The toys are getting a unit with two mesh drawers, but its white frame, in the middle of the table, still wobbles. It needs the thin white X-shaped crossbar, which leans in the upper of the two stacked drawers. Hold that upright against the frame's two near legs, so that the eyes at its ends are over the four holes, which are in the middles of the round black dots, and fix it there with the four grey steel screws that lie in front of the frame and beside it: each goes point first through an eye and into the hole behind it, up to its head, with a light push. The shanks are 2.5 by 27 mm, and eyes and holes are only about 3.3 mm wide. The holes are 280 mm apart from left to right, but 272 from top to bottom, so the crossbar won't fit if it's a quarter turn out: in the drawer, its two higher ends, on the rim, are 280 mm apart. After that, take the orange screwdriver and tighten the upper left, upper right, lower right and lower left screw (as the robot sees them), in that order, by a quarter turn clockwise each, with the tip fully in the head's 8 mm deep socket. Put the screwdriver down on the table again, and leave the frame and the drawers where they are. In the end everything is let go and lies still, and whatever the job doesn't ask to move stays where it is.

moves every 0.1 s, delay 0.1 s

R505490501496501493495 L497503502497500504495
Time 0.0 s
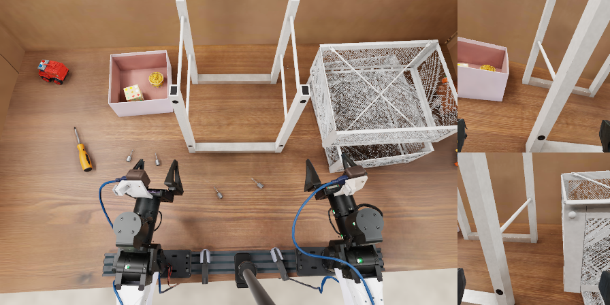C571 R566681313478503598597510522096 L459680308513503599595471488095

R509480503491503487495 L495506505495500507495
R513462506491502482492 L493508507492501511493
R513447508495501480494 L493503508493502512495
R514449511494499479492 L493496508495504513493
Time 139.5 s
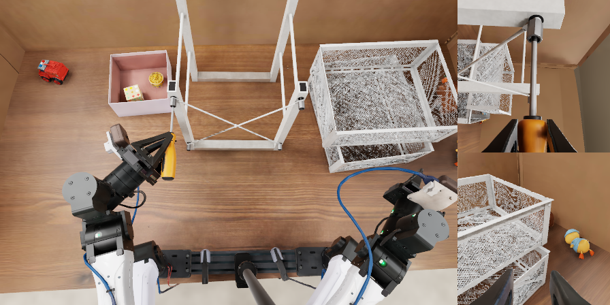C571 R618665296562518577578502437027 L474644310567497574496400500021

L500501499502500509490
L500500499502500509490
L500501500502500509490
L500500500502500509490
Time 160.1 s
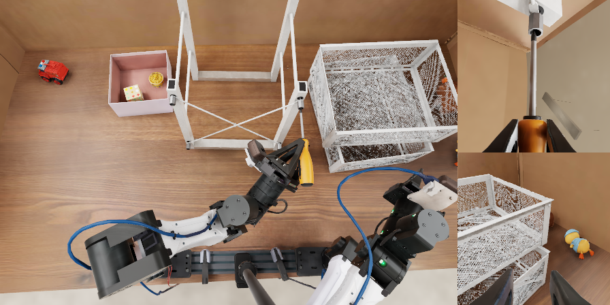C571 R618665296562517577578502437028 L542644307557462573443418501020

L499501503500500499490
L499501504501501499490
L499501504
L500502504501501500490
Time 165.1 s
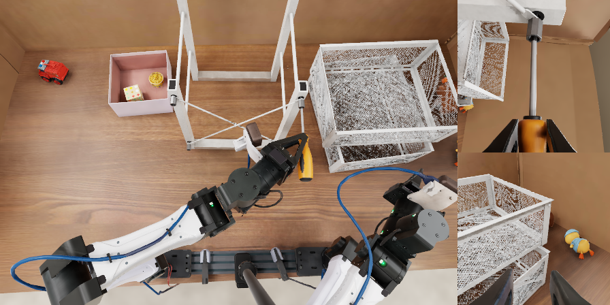C571 R618665296562517577578502437028 L543644310571498570495400502020

L497499499501500504490
L497499499
L497499499
L497499499
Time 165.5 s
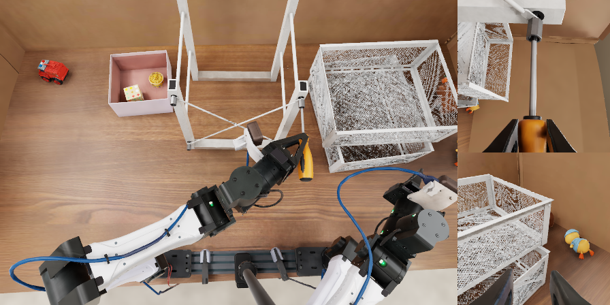C571 R618665296562517577578502437028 L543644310571500570499400501020

L497499499
L497499499
L498499499
hold
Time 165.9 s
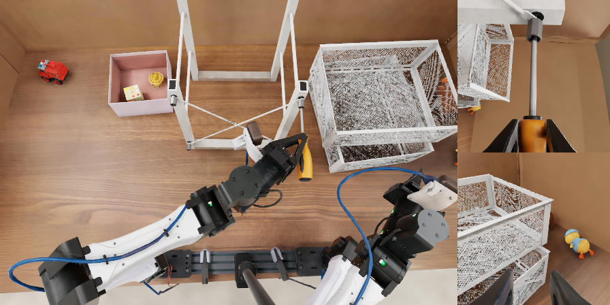C571 R618665296562517577578502437028 L543644310571500570500400501020

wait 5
L499500500500499502490
L499500500500499503490
L499499501500499506490
L500499502500499508490
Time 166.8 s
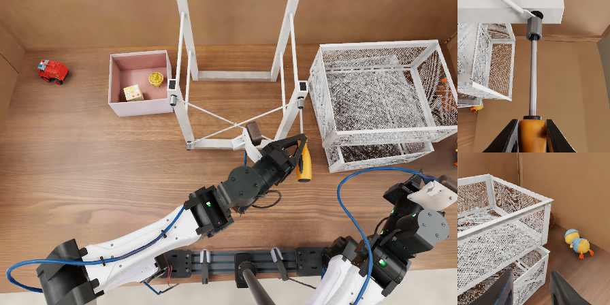C571 R618665296562517577578502437028 L542644309572502570502400501020

L500499502501499509490
L500499502501499509490
L500499502501498509490
L500499502501498509490
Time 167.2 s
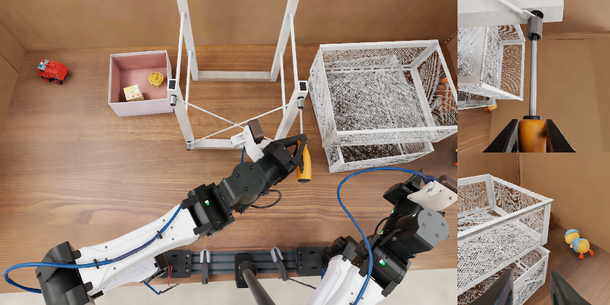C571 R618665296562517577578502437028 L542644309572510569513401501020

L500499503501498509490
L500499503501498509490
L501499503501498509490
L501499503501497509490
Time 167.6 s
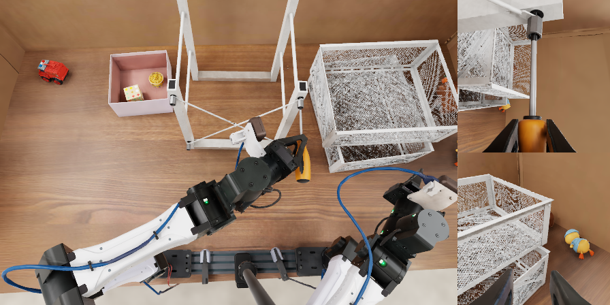C571 R618665296562517577578502437028 L542644309571517569523403500020

L502499504501497510490
L502499505501497510490
L502499506502497510490
L502499506502496510490
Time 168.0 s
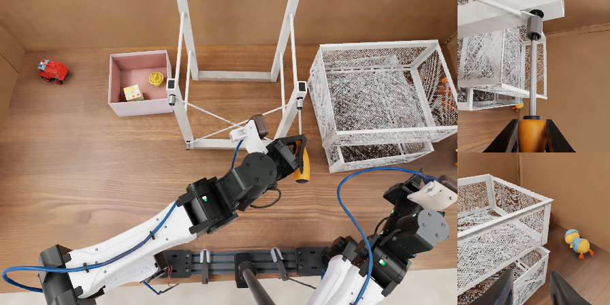C571 R618665296562517577578502437028 L541644309569525568533406501020

L502499506502496510490
L502499506502496510490
L502499506502496510490
L502499506503496510490
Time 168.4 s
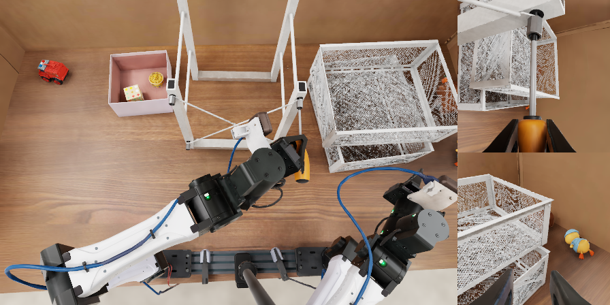C571 R618665296562517577578502437028 L541644309567531568542409500020

L502499506503497510490
L502499506503497510490
L502499506502497509490
L502499506502496508490
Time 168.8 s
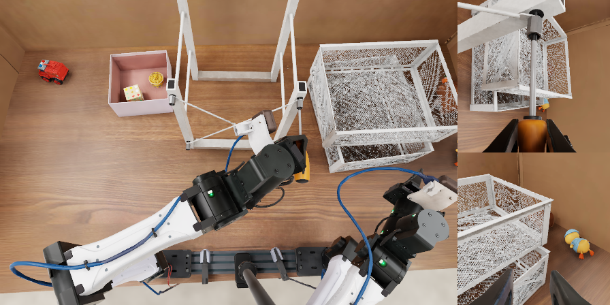C571 R618665296562517577578502437028 L541644309563538568552415500020

L502499506502496505490
L502499506502496503490
L502499506502497502490
L502499506502497501490
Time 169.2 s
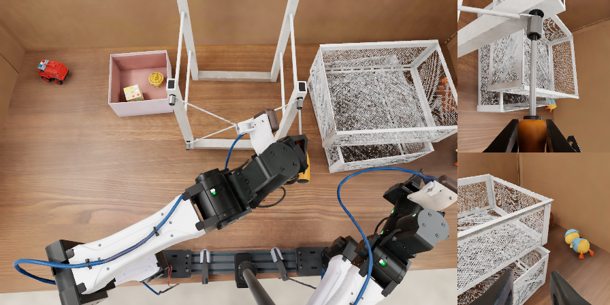C571 R618665296562517577578502437028 L541644309561541568556417499020

L502499505502497501490
L502499504502497501490
L501499503
L500499503
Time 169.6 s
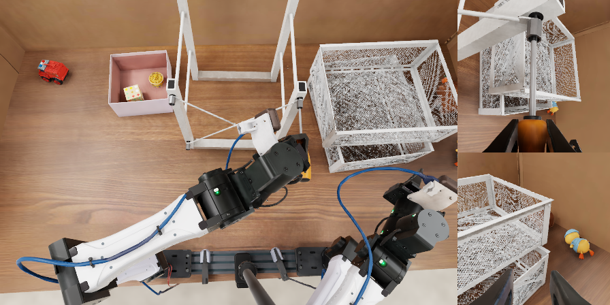C571 R618665296562517577578502437028 L542644309559541570557418499020

L501498501
hold
hold
hold
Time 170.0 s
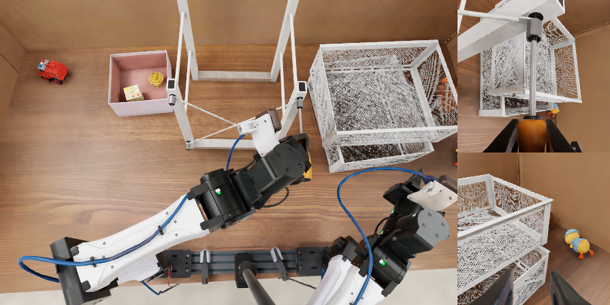C571 R618665296562517577578502437028 L542644309558541570558418499020

hold
L500499501500500501490
L500499501500500502490
L500499500500500505490
L500499499500501508490
L500499500501501510490
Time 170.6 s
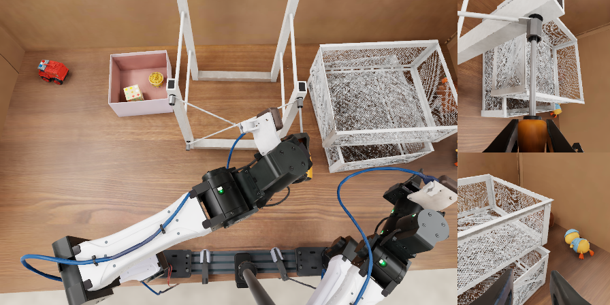C571 R618665296562517577578502437028 L542644310557543570560420500020

L500499500501500510490
L500499500501500510490
L500499500501500510490
L500499500501500510490
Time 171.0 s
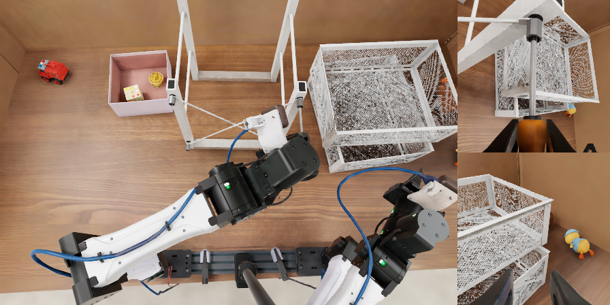C571 R618665296562517577578502437028 L542644310552549570569427500020

L500499500502500510490
L499499500502500510490
L499499500502500510490
L499499500501500511490
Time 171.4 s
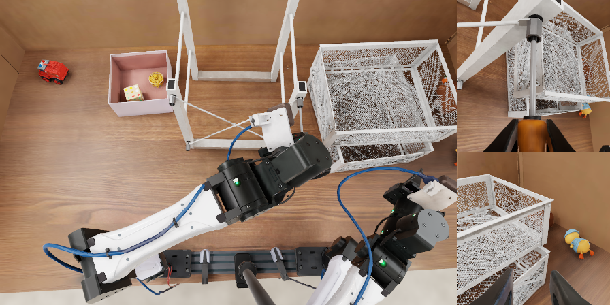C571 R618665296562517577578502437028 L542644310546554570576435500020

L499499501501500511490
L499499501502500509490
L499499500502500507490
L499499500502500504490
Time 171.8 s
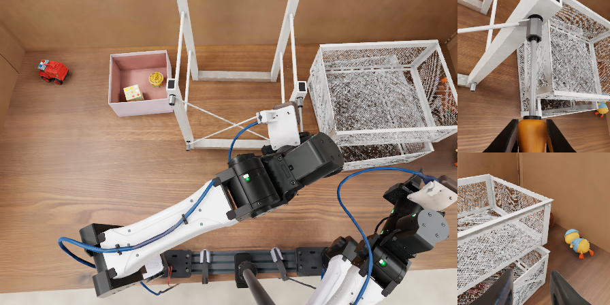C571 R618665296562517577578502437028 L542644310540559570583444500020

hold
hold
hold
hold
hold
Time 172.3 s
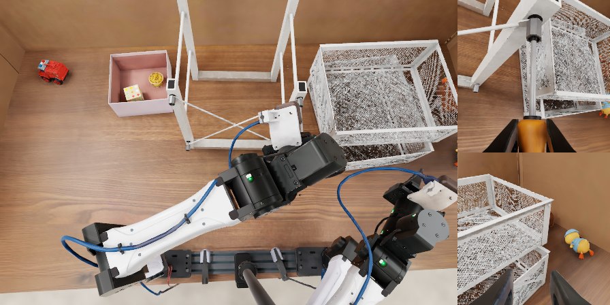C571 R618665296562517577578502437028 L542645310539559570584446499020

L499499500
L499498500
L499498501
L499498501
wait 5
L499499500500500501490
L500499500500500502490
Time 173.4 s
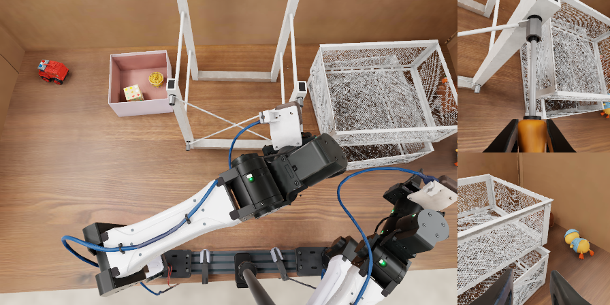C571 R618665296562517577578502437028 L542645310538559571585447499020

L500499500500500505490
L500499501500500507490
L500500501501500508490
L500500501501500508490
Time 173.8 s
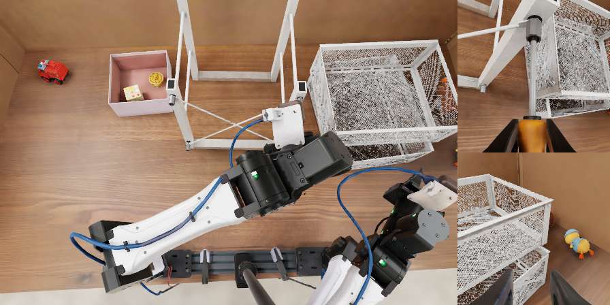C571 R618665296562517577578502437028 L542644310535562570588452499020

L500500501501500508490
L500500501501499508490
L500499501501499508490
L500500502501500508490
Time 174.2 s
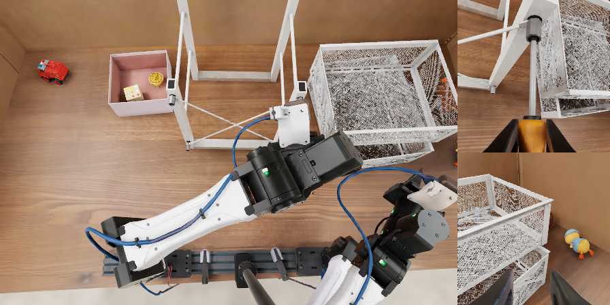C571 R618665296562517577578502437028 L542644310529565570592460499020

L499500502501500508490
L499500502501500508490
L500500502502499508490
L500500502502499509490
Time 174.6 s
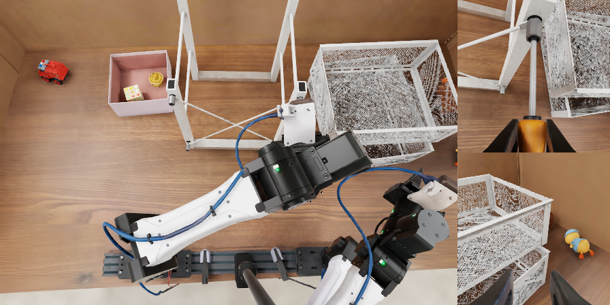C571 R618665296562517577578502437028 L542644310524568570595468498020

L500500501502499509490
L500500502502499508490
L500500502502500507490
L500500501501500506490
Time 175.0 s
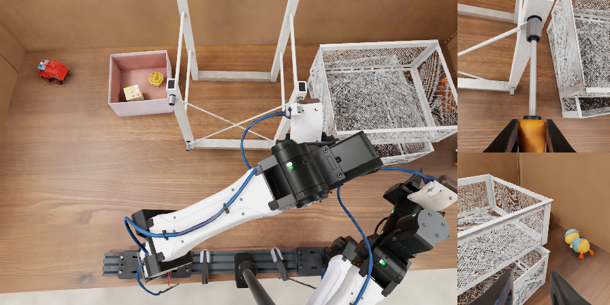C571 R618665296562517577578502437028 L542644310517569570597477498020

L500500501501500504490
L500500502
hold
hold
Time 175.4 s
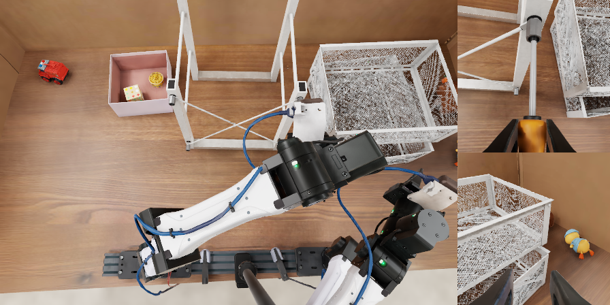C571 R618665296562517577578502437028 L542644310515570570598481498020

L499500499
L499500498
L499500494
L499500492
L499500492
L499500490
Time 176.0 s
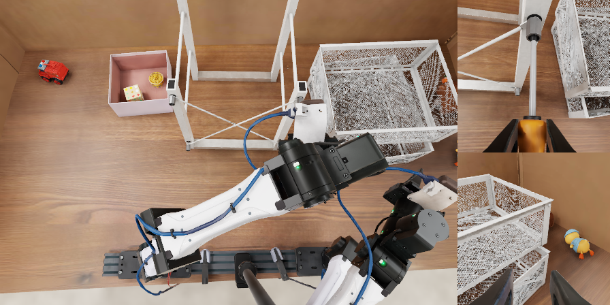C571 R618665296562517577578502437028 L542644310514569571598482498020

L499499488
L499500486
L499499487
L498501490
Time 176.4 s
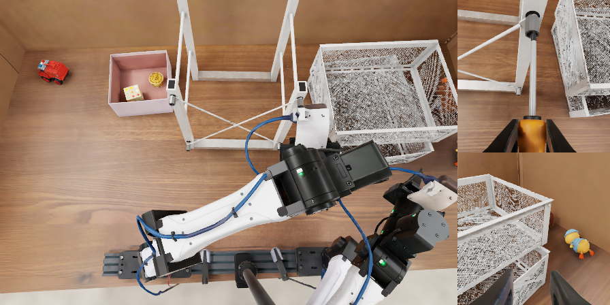C571 R618665296562517577578502437028 L542644308514568572599483497020

L499504490496500498490
L500505489495501497490
L501506488494501497490
L501507488493502498490
